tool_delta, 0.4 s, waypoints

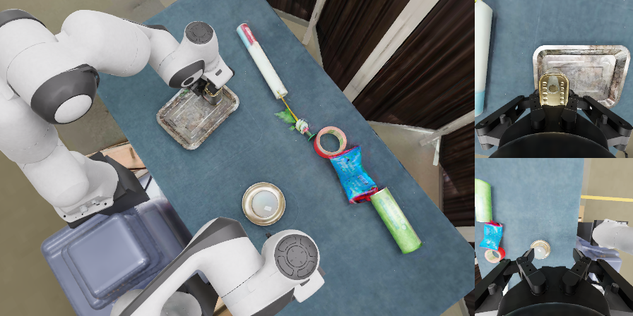R 92 915 -34, 0 100 -3, -80 -2 -60, 85. L -95 1160 503, 0 100 0, -69 0 -73, 51. Camera 1230, 0 98 22, 100 0 0

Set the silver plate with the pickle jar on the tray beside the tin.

R496485541501500478456 L501499495500501500527
